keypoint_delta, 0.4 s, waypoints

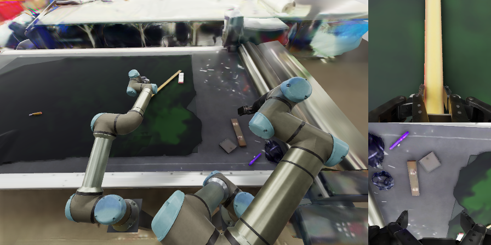R 313 551 486, -3 88 48, -100 -1 -3, 88. L -353 946 1061, 15 96 23, 83 0 -55, 33. Camera 974, -1 78 62, 100 2 0

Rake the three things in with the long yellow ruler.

L506496497480499507539499476
